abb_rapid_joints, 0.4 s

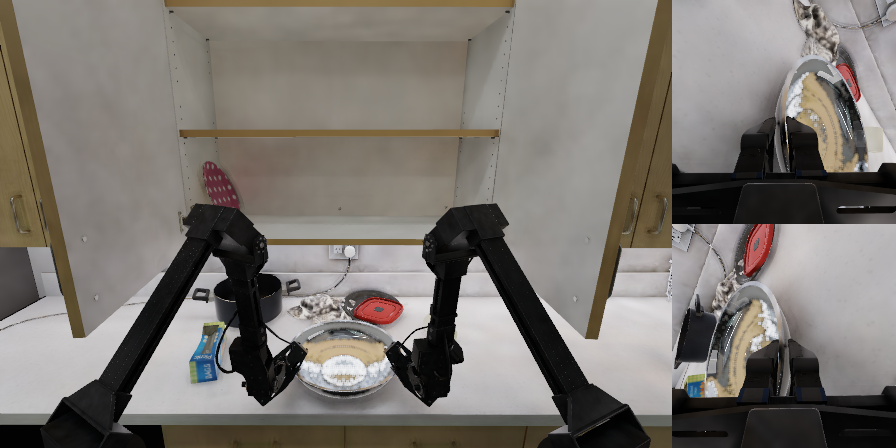R joints 25 45 42 16 -59 53, 432 -148 65, 87 12 -47, -29 -64 -71, 9. L joints -30 43 39 -24 -57 -49, 426 122 63, 87 -11 -49, 31 -65 70, 11. Camera -289 1 627, 97 1 -25, 1 -100 0
T_ROB_R: MoveAbsJ [24.7,44.6,41.6,16.0,-59.2,52.5], vmax, fine, tool0;
T_ROB_R: g_MoveTo 8.6;
T_ROB_L: MoveAbsJ [-29.8,43.3,39.4,-24.3,-56.7,-49.0], vmax, fine, tool0;
T_ROB_L: g_MoveTo 11.2;

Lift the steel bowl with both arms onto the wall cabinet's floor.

T_ROB_R: MoveAbsJ [28.8,19.4,52.2,24.5,-46.5,45.1], vmax, fine, tool0;
T_ROB_R: g_MoveTo 0.0;
T_ROB_L: MoveAbsJ [-31.9,18.5,50.8,-31.9,-46.0,-40.5], vmax, fine, tool0;
T_ROB_L: g_MoveTo 0.0;
